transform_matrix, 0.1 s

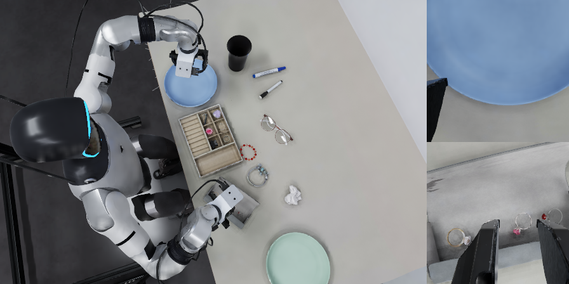R 296 -195 84, 50 14 -85, 42 -90 10, 23. L 290 268 113, -1 1 -100, -91 41 1, 83. Camera 241 -213 913, 7 25 -97, 97 -26 0
right matrix: 0.756 0.422 0.501 0.296 0.408 -0.901 0.143 -0.195 0.512 0.096 -0.854 0.084; gripper: 0.023
left matrix: -0.409 -0.913 -0.011 0.290 -0.913 0.409 0.006 0.268 -0.001 0.012 -1.000 0.113; gripper: 0.083

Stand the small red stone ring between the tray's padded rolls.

right matrix: 0.776 0.507 0.376 0.292 0.484 -0.860 0.162 -0.199 0.405 0.056 -0.913 0.081; gripper: 0.024
left matrix: -0.408 -0.913 -0.011 0.290 -0.913 0.408 0.006 0.268 -0.001 0.012 -1.000 0.113
